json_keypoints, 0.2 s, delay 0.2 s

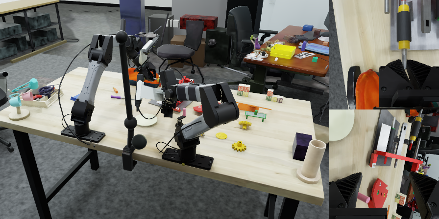R 242 -74 127, 77 36 -53, 51 14 85, 93. L 494 105 105, 17 -63 -76, -92 18 -35, 9. Camera -879 -484 740, 81 31 -49, 36 -93 0
{"right": {"points": [148.8, -116.7, 190.2, 212.5, -81.9, 79.1, 270.6, -66.2, 175.2]}, "left": {"points": [474.1, 180.7, 195.9, 480.7, 107.8, 99.7, 507.2, 102.7, 109.7]}}

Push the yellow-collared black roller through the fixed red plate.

{"right": {"points": [149.0, -116.9, 190.2, 212.5, -82.0, 79.0, 270.7, -66.2, 175.1]}, "left": {"points": [469.3, 175.5, 195.6, 476.6, 96.0, 105.4, 495.1, 92.5, 112.2]}}
